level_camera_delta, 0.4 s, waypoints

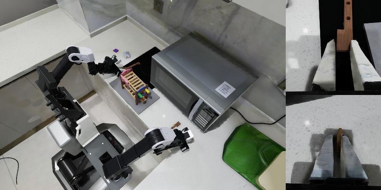R 276 983 297, 82 49 29, 33 0 -94, 14. L -152 979 837, 72 51 47, 55 0 -84, 21. Camera 989, 0 85 53, 100 0 0

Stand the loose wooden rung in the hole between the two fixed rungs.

R500500499499500500486 L503498502500500499479
